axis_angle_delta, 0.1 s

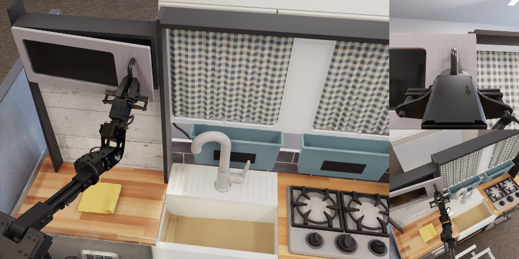R 332 -78 410, 86 -12 50, -14 -99 0, 10. Camera -368 -301 988, 70 8 -71, 12 -99 0

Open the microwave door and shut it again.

position: 2.7 -0.6 -0.1; rotation: -0.14 0.14 0.98 2.6; gripper: 0.0
